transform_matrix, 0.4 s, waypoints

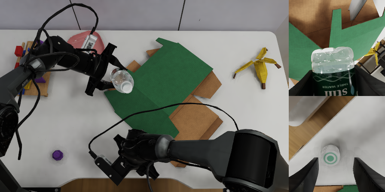R 123 20 44, 0 3 -100, 70 72 2, 50. L 366 73 137, 6 -68 -73, 74 -46 49, 56. Camera -5 2 856, 39 -1 -92, 0 -100 1
right matrix: -0.718 0.696 0.003 0.123 0.696 0.718 0.028 0.020 0.017 0.022 -1.000 0.044; gripper: 0.050
left matrix: 0.668 0.742 0.058 0.366 0.570 -0.460 -0.681 0.073 -0.479 0.488 -0.730 0.137; gripper: 0.056

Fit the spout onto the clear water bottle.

right matrix: -0.573 0.798 0.184 0.160 0.786 0.472 0.400 0.110 0.232 0.374 -0.898 0.071
left matrix: 0.669 0.741 0.056 0.366 0.569 -0.462 -0.681 0.073 -0.479 0.487 -0.731 0.137; gripper: 0.015
